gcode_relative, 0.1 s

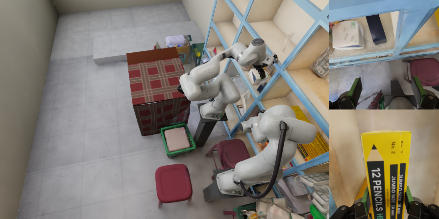R 393 44 113, 100 7 -1, 2 -1 100, 60. L 246 369 291, 48 4 -88, 0 -100 -4, 88. Camera -555 -489 1264, 5 53 -85, 100 -9 0

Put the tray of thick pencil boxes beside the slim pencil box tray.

T1 G91 G1 X9.4 Y0.9 Z-2.7 A0.1 B1.4 C0.0 S21.0
T2 G91 G1 X0.0 Y0.0 Z0.0 A0.0 B0.0 C0.0 S87.6
